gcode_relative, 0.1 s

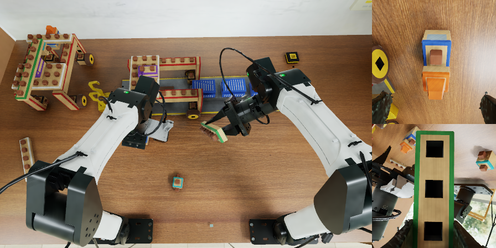R 277 -32 197, -20 80 -57, -76 -49 -42, 31. L 296 204 95, 7 22 -97, -99 14 -4, 77. Camera 60 36 785, 36 1 -93, 0 -100 -1

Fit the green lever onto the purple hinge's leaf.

T1 G91 G1 X8.0 Y4.3 Z-7.3 A-0.6 B-1.4 C1.7 S0.0
T2 G91 G1 X-8.7 Y-13.2 Z13.0 A-2.0 B-6.3 C0.1 S74.9
